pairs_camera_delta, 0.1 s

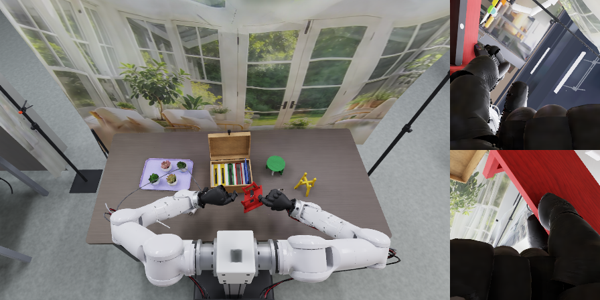R 170 234 1251, -82 30 49, 50 79 36, 3, tips 20 -135 188, 18 -152 184, -2 -123 118, 10 -123 107, 24 -120 99. L 40 206 1221, 88 3 47, 43 -46 -78, 23, tips -20 123 196, -19 155 193, -28 122 116, -12 121 111, 6 120 103. Camera 1365, -2 -57 -82

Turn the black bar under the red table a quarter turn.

R: position x=-12 y=-14 z=-9 rotation rx=+13.3 ry=+0.8 rz=-9.4 grip=-3 thumb thumb_x=+0 thumb_y=+0 thumb_z=+0 | L: position x=+0 y=+0 z=+0 rotation rx=-0.1 ry=+0.1 rz=+0.0 grip=+2 thumb thumb_x=+0 thumb_y=+0 thumb_z=+0 index index_x=+0 index_y=+0 index_z=+0
